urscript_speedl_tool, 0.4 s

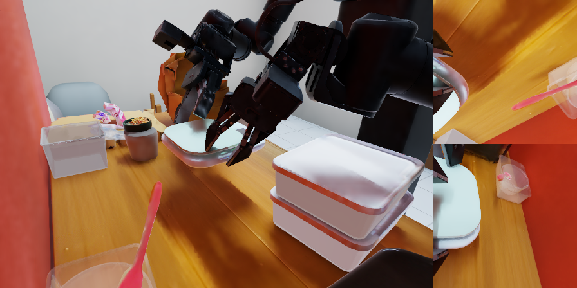R -50 184 524, -23 68 -69, -55 50 67, 76. L 15 198 414, -52 85 9, -84 -52 17, 36. Camera 341, 1 41 91, 100 -2 0

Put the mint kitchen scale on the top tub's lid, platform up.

speedl(in_tool([-0.001, -0.210, -0.026, 0.01, -0.03, -0.05]), a=5) # right
rq_move(79) # right
speedl(in_tool([0.086, -0.058, -0.187, 0.01, 0.03, -0.05]), a=5) # left
rq_move(175) # left
